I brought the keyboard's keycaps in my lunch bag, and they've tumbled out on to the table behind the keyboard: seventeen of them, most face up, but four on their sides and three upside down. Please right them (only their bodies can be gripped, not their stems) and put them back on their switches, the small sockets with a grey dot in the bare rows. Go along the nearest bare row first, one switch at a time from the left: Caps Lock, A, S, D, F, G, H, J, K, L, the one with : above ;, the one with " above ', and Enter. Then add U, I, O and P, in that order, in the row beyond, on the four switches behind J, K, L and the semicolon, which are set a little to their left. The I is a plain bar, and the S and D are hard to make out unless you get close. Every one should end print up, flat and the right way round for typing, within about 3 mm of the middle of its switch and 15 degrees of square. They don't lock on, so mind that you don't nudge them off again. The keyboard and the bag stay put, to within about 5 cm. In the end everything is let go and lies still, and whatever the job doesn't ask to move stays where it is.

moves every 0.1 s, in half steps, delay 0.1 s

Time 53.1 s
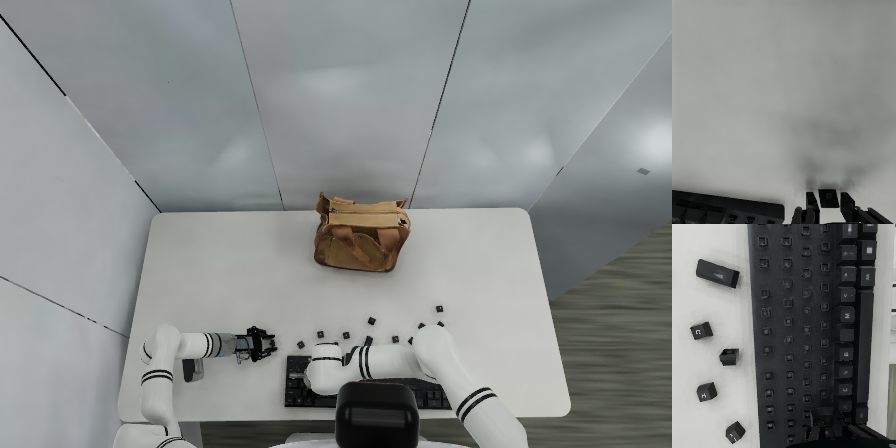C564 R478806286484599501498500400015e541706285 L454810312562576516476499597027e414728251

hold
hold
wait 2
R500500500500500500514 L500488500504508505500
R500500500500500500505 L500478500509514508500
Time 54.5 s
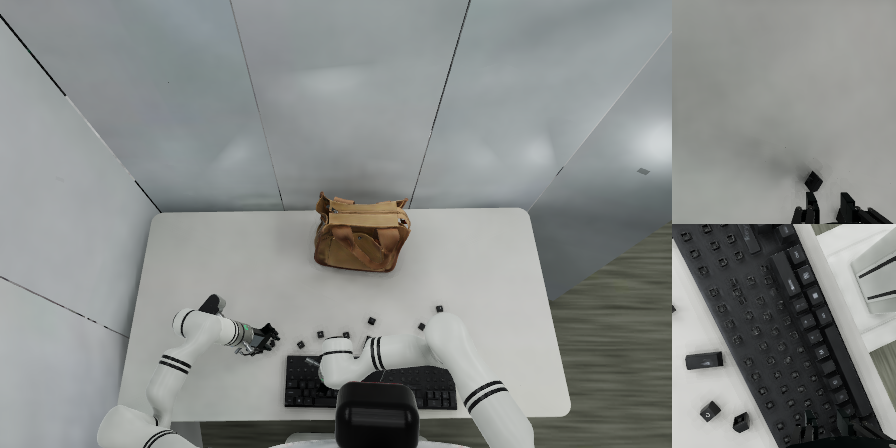C564 R492803288493600500450496413027e548701290 L454803312530595507572473564027e409721257

R613500536500600479500 L495496504513590538500
R613500533502600480500 L495496504507592536500
R614498534507598481500 L494496506500592535500
R616498535510598478500 L496496507496592535500
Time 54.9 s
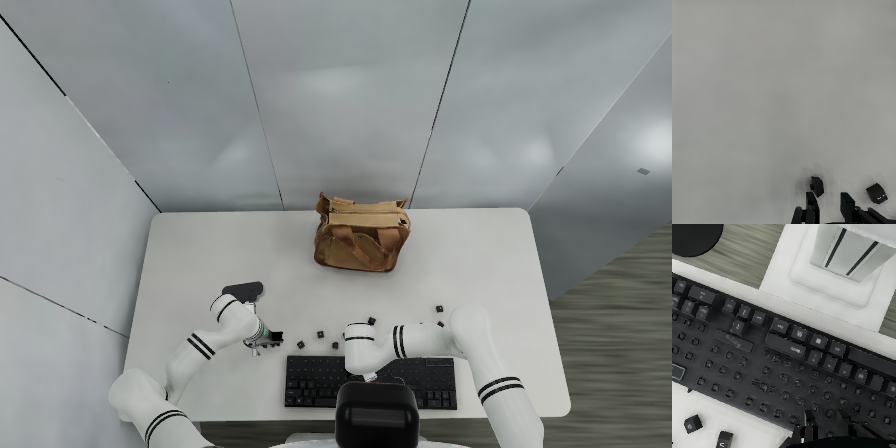C564 R515803294507600500405506471027e558700294 L453803311506600501600494502027e414716271

R615498533514598480500 L501496505491592532500
R614498532517598480500 L502496504485592530500
R615500533519598479500e551518495 L502496504478590529500
R615500533524598479500e552522491 L505496503474588529500
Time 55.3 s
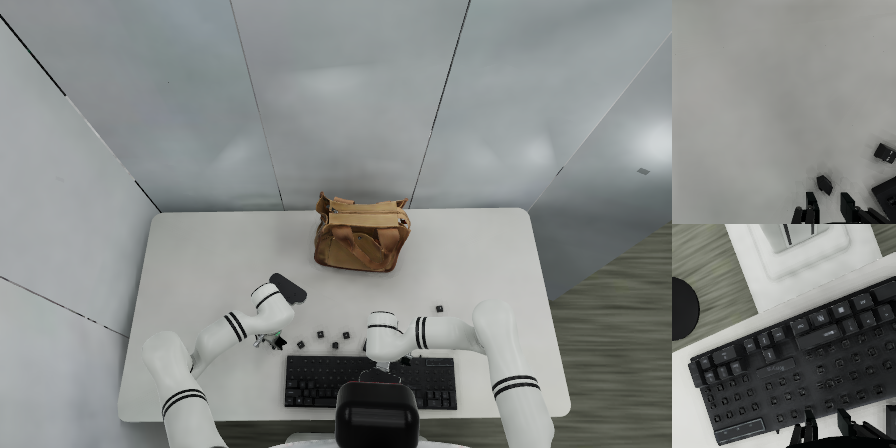C564 R537802300521598500412519544027e568700295 L452803312482598496577512438027e425711284

R616500528526596480500 L506506501469584526500
R613498529530594480500 L504514500465580524500
R608508529533590480500 L505516499478552515500
R605520527532586481500 L508514498489526507500
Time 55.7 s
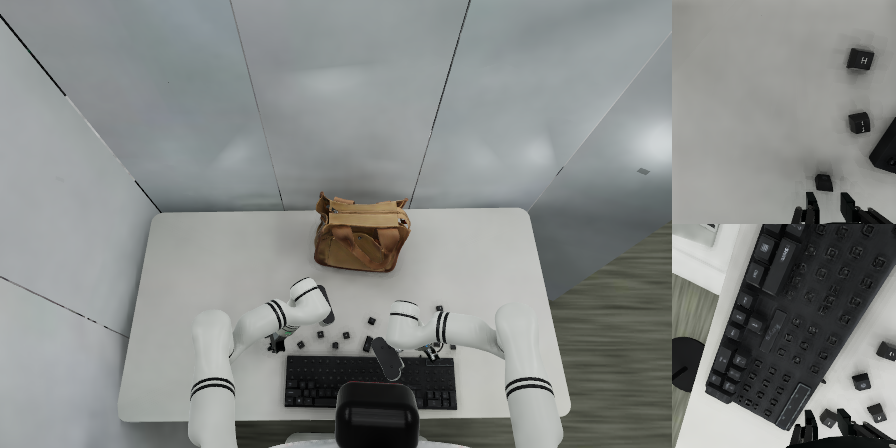C564 R560803307534594500466513593027e577704293 L452805312462592492528503404027e442710292

R572520516521556487500 L502506501495510504500
R542518508512530491500
R512510503505512499500e503518490
R504504500e504512493
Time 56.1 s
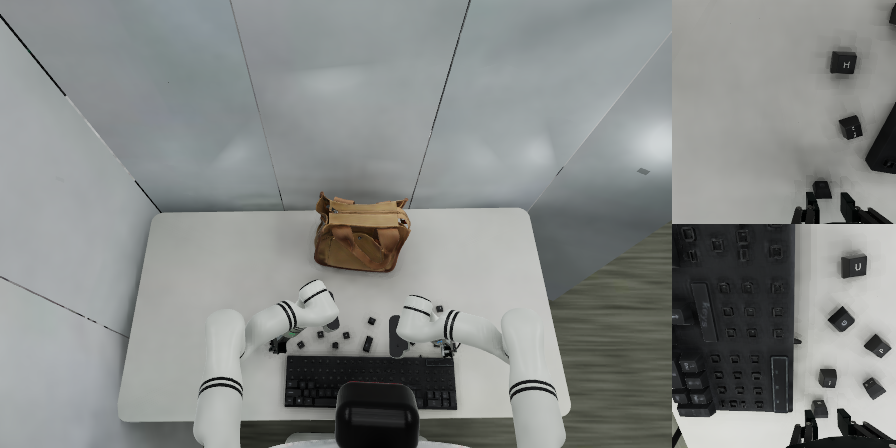C564 R573807310542591499502500600027e580707291 L452807312459591492520501402027e447710292

hold
hold
hold
R504504498 L499506502500496500500
R504512498 L501512503500492500500
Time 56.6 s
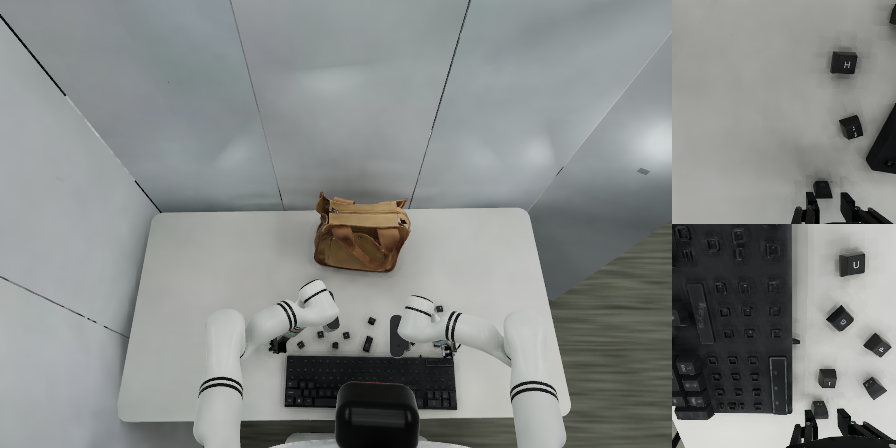C564 R573807310542591499502500600027e581708290 L452807313458591492521501402027e447711292

R505516499 L503516502500494500500
R503518499 L504516500
R503514499 L501514498
R501512498 L497510501
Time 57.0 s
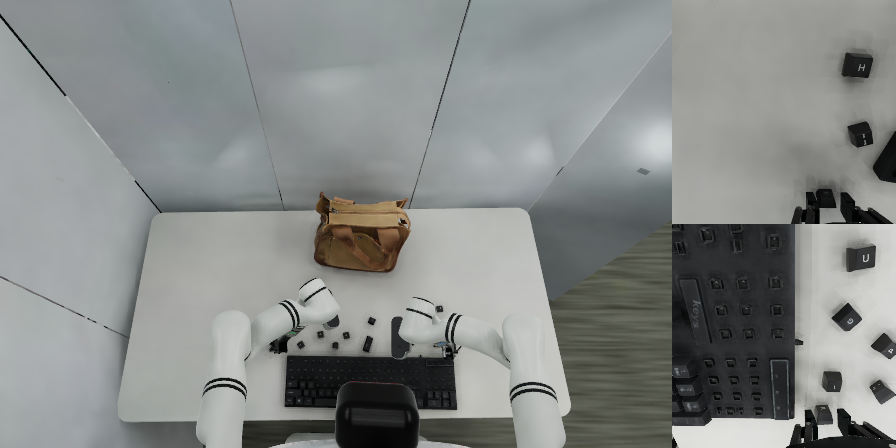C564 R574810309542591499502500600027e581710289 L452809313459591490524501403027e449712292

R502508501498498499482 L498506499500498500482
R502504501498498499482 L500504500500498500482
R497500501500500500489 L500502500500500500488
R497500501500500500494 L500502500501500498494
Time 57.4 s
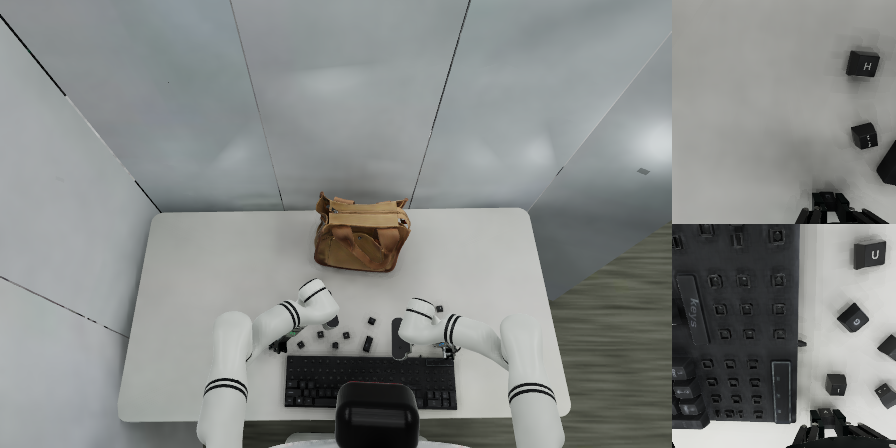C564 R575811309542591499502501600016e580711289 L452810313458590490524501403016e450712292

R497500501500500500494 L502502501501500498494
R499500502500500500494 L500502500498500499494
L500502500500500500504
hold
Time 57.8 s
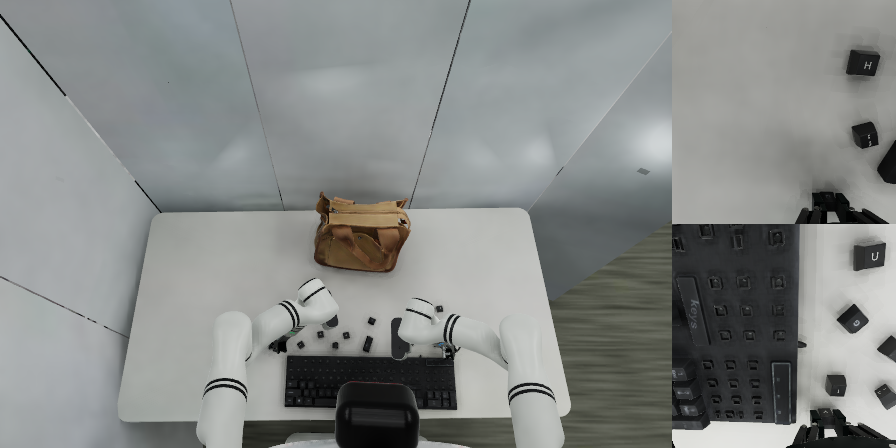C564 R574811309542591499502501600016e580711289 L452810313458590490524501403016e449712292

hold
hold
hold
R500494500504502505490 L501496498504492500500
R500490500508506510490 L501492498512482503500
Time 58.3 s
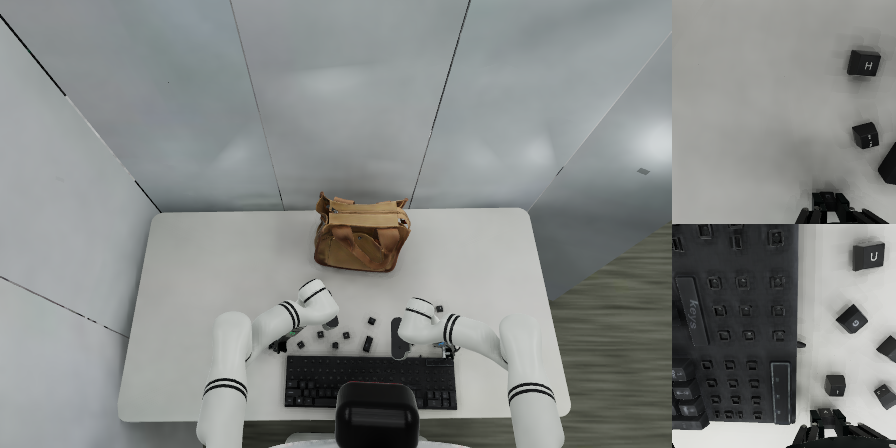C564 R574811309541591499502500600016e582710289 L452810313458590491525502403016e449712291

R509486501523516525490 L500486500533456508500
R512482503533522538490 L494480503552432514500
R527488502536528546490 L490484501561422515500
R526494503535530551490 L490492501565420512500
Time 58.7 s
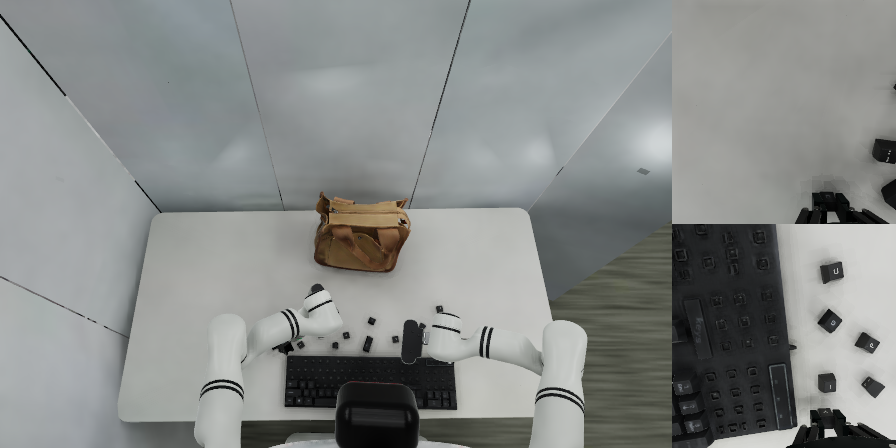C564 R572809309521597513514484598016e600707282 L453808313455590500560529425016e447714290

R525498496531530553490 L497498498566422506500
R524500495529530554490 L497498498568424503500
R523500493526530555490e572496341 L497498498570424499500
R518500492524528558490e546492358 L497498498572424496500
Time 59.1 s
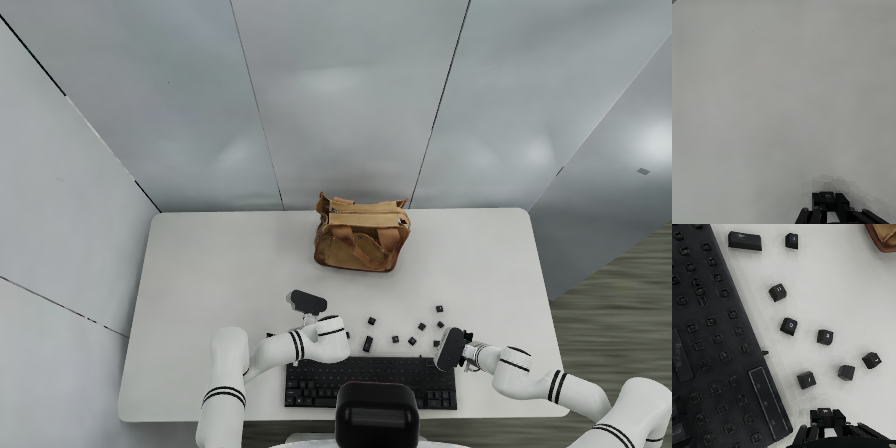C564 R574808310486593534541474587016e623705257 L452808312449585515585553494016e448721285

R519502491520528560490 L498498496574426492500e515528474
R517498494518526561490 L499498495575428491500e520522477
R512494503518522561490 L498498499573436487500
R507488516520518560490 L498502499570440483500
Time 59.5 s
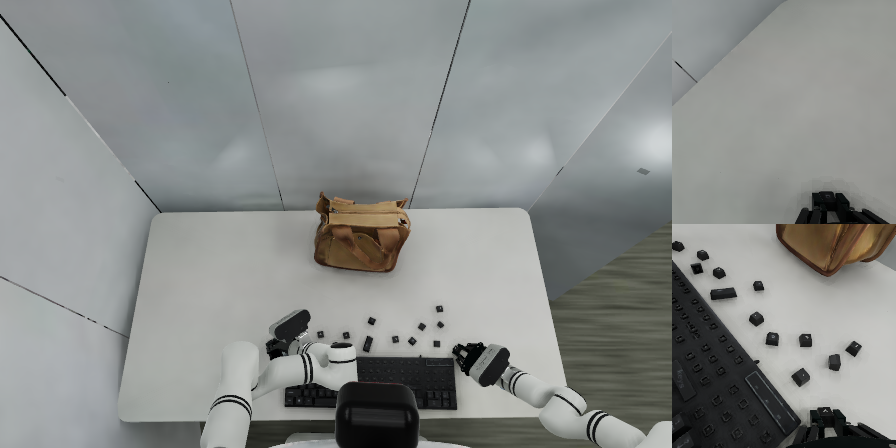C564 R577810307458575550566487574016e629703242 L452808312442577529570528565016e451727279

R494488510516508544490 L497502498548460489500
R479492500508500526490 L499502497525480496500e517496507
R487496502502500513490 L497498501512492500500e510486518
R496500500e497508489 L498494508
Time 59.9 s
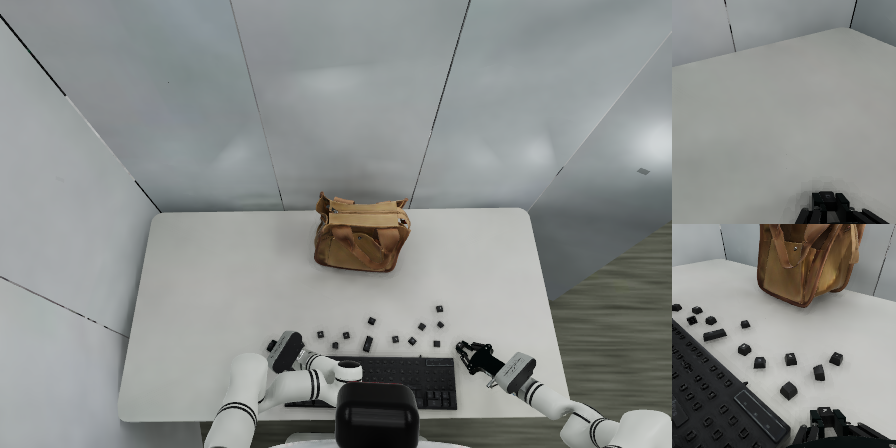C564 R578808309444558559572499569016e625708246 L453809311440572536552501586016e454731275

R497498501e500504488 L493494508
R503504495 L494494506
R500504496 L494494506
R501504498 L494494506
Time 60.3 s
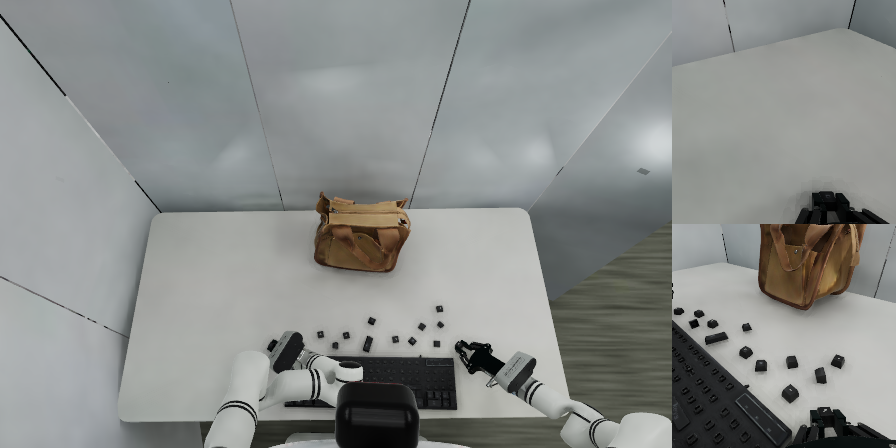C564 R577808309443557559572500569016e625709246 L453809311440571536552501586016e454730276

L497496505
L498498503
hold
hold
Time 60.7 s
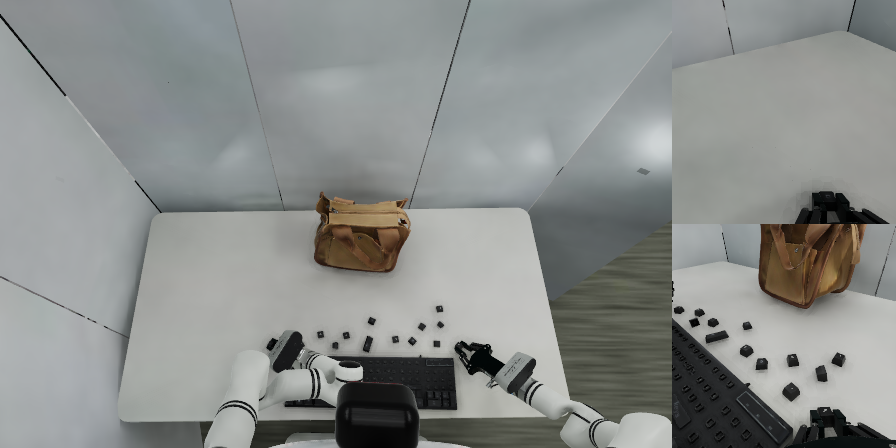C564 R577808309443557559572500569016e625710245 L452809311439571536552500586016e454730276

hold
R501502498 L499502502
R501506498 L501504503
R497508501 L502506504
R495508501e494514483 L502508501e507484520
R495506501e496514479 L503508499e506482522
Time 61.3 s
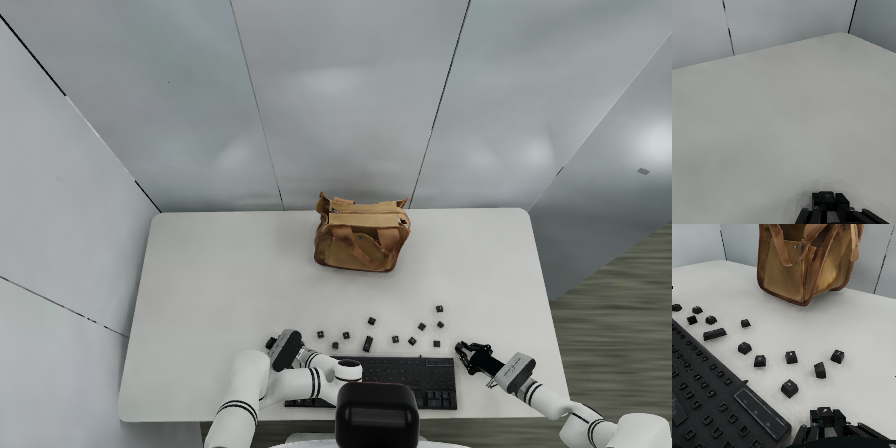C564 R577809309443557559572500569016e625711245 L452809312439570537551500586016e455730276

R499510495 L498502503
R499506497500500500514 L499502502500500500514
R499502502500500500513 L500502500500500500512
R497500501500500500510 L501502498500500500509
